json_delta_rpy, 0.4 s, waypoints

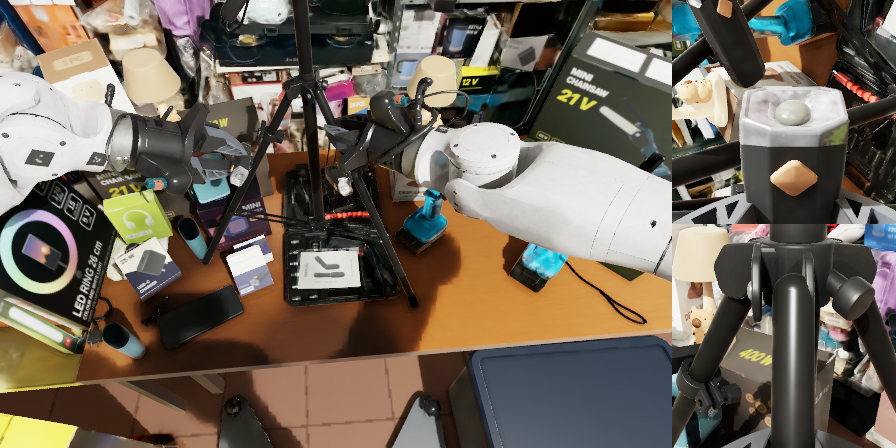R 580 0 364, 64 73 -26, 75 -66 0, 15. L 526 150 352, 39 -69 -61, -25 56 -79, 32. Camera 104 -1 790, 57 0 -82, 0 -100 0

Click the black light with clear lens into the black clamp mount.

{"right": {"position": {"x": 0.0, "y": -0.1, "z": 0.0}, "grip": 0.00}, "left": {"position": {"x": 67.2, "y": 19.4, "z": 21.5}, "rotation": {"roll": -5.9, "pitch": -3.8, "yaw": -5.1}, "grip": 0.00}}
